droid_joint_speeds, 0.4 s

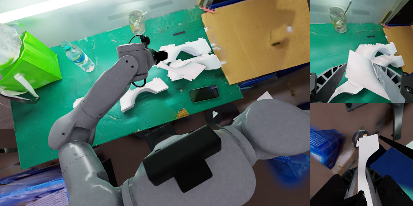R joints -16 33 -66 -104 -59 13 9, -72 -528 -68, 13 -29 -95, 90 45 -1, 18. L joints 38 -73 -27 -108 -128 39 79, 387 -123 179, 33 -43 -84, -45 -86 26, 66. Camera 113 19 796, 15 -8 -98, -46 -89 0

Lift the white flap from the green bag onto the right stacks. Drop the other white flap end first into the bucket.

[1.74, 0.27, -1.35, 1.34, -0.42, 0.08, -0.34, 1.00, -0.30, -0.65, 0.27, 0.79, 0.29, 0.06, -0.48, 0.69]
